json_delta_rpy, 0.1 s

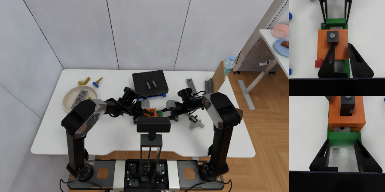R 281 -93 31, -5 83 -55, 100 6 0, 48. L 265 -9 64, 5 -76 -65, -100 -6 0, 29. Camera -133 22 853, 56 -1 -83, 0 -100 1

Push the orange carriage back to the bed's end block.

{"right": {"grip": 0.03}, "left": {"position": {"x": -0.1, "y": -5.8, "z": -0.3}, "rotation": {"roll": -0.1, "pitch": -0.1, "yaw": -0.1}, "grip": 0.29}}
